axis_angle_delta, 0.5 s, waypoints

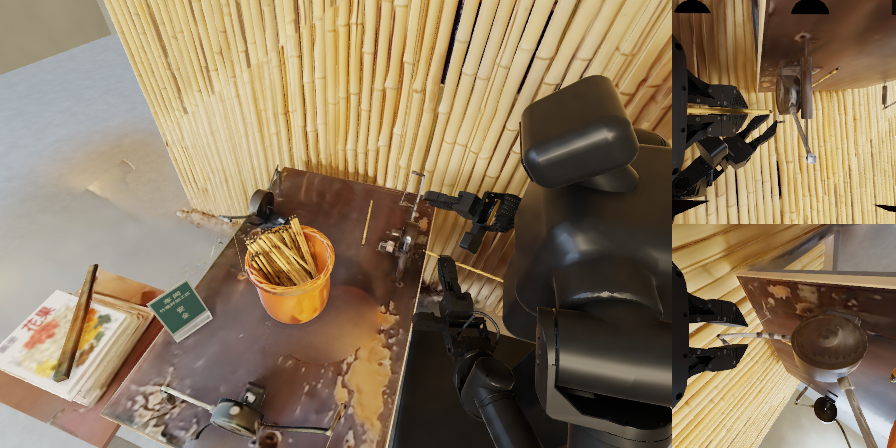R 218 -366 138, 72 -52 -46, 66 34 67, 29. L 143 -162 101, 29 -96 1, -9 -2 100, 8. Camera 251 476 840, 22 -66 -72, -95 -32 0

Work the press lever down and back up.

right position: 0.3 -0.3 0.0; rotation: -0.87 -0.38 -0.32 0.1; gripper: 3.0
left position: -0.3 -5.4 -2.6; rotation: -0.22 0.88 0.41 4.6; gripper: 0.0
